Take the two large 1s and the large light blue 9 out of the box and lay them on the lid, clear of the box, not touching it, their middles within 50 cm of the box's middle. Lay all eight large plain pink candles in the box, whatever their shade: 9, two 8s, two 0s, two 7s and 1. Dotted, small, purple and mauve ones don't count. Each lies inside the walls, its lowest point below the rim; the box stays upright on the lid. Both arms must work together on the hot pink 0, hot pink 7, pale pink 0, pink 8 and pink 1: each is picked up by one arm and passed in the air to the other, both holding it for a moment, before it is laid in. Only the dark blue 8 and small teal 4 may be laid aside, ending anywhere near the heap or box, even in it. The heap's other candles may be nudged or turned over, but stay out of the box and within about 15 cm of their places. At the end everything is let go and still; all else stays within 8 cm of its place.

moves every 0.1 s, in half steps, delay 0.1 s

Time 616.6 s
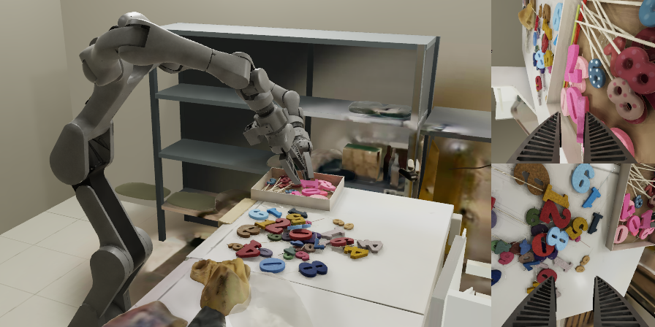C521 R543659645544587521528464589059e429562606 L561698730515550415492587549037e492600811

L499504501
L499504501
L499504501
L499504501
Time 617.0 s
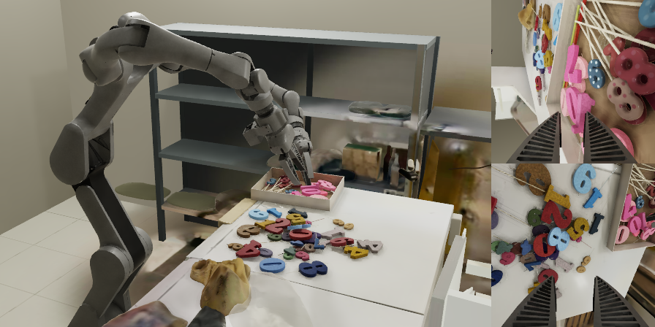C521 R543660644544587521528464589059e429562606 L561698730515550415492587549037e492600811

L497504500
L497504500
L497504500
L499504501
L499504501
L497504500
L497504500
L497504500
L499504501
L499504501
L496504502
L496504502
L499504501
L499504501
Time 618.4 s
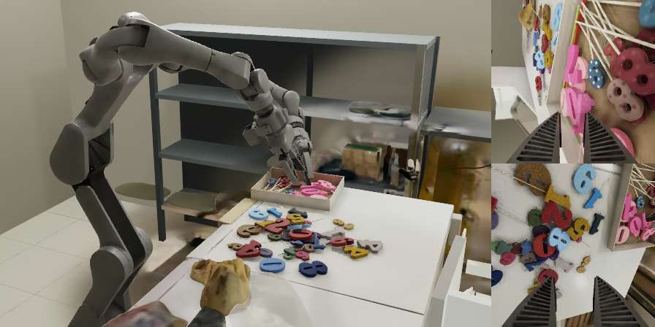C521 R543660644544587521528464589059e429562606 L561698730515550415492587549037e492600811

L499504501
L497504500
L497504500
L497504500
L496500510
L494498519
L493498526
L490498526
L491498527
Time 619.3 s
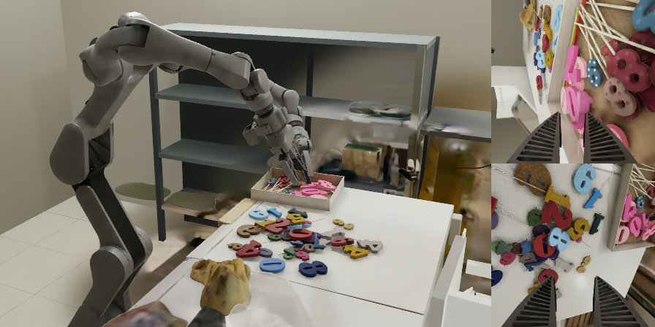C521 R543660644544587521528464589059e429562606 L561697733515549414492587549037e491599812

L493496529
L493474526
L494452527
L494430530
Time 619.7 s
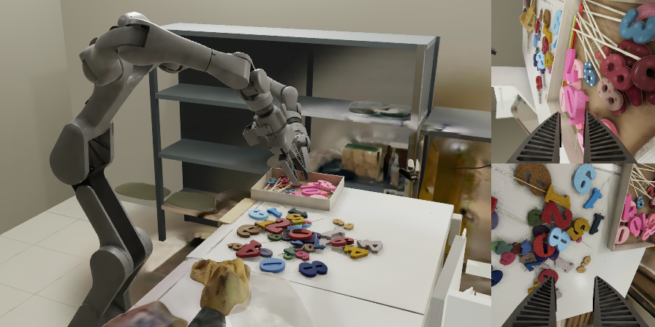C521 R543660644544587521528464589059e429562606 L560694738515550415491586549037e489597815

L494424536
L495420541
L494420546
L497450530
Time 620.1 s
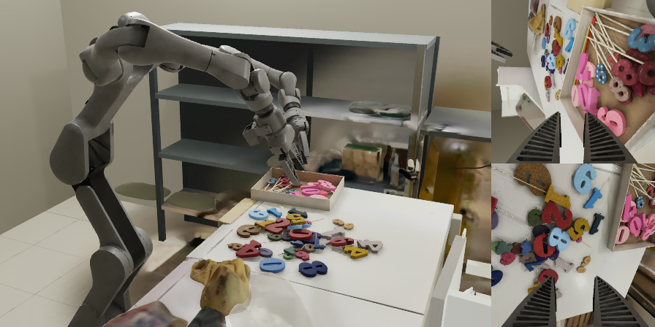C521 R543660644544587521528464589059e429562606 L558679745515550415491586550037e485590822

L499480510
L497498500
hold
hold
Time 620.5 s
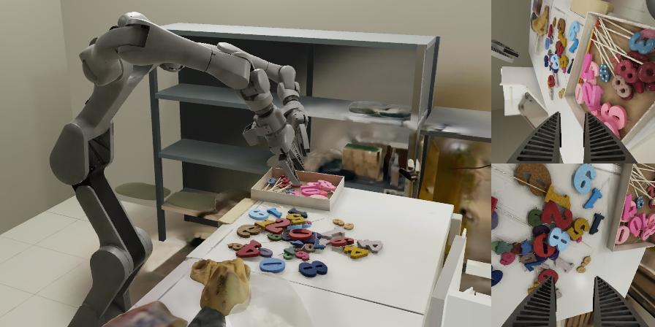C521 R543660644544587521528464589059e429562606 L558675747515550415491587549037e483587824

hold
hold
hold
hold
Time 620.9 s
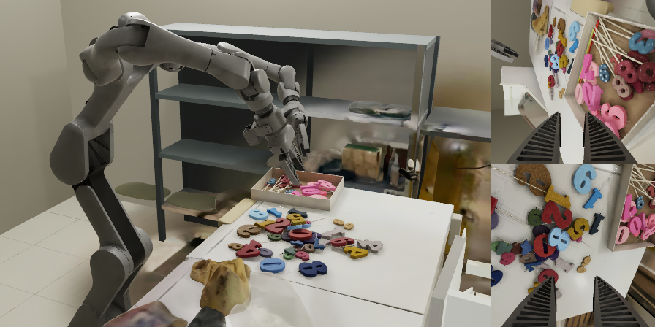C521 R543660644544587521528464589059e429562606 L558675747515550415492587549037e483587824

hold
hold
hold
hold
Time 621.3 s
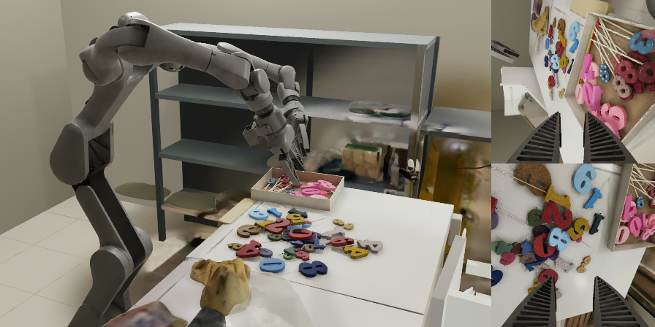C521 R543660644544587521528464589059e429562606 L558675747515550415491587549037e483587824

hold
hold
hold
hold
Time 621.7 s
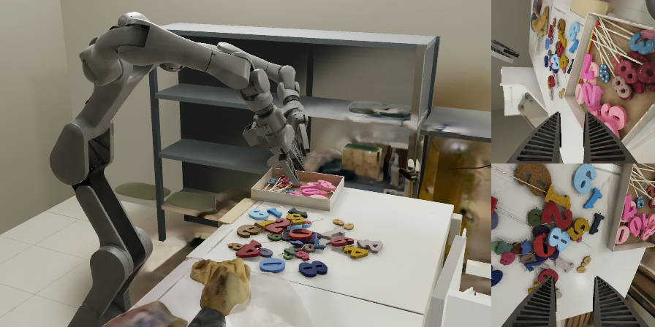C521 R543660644544587521528464589059e429562606 L558675747515550415491587549037e483587824

done
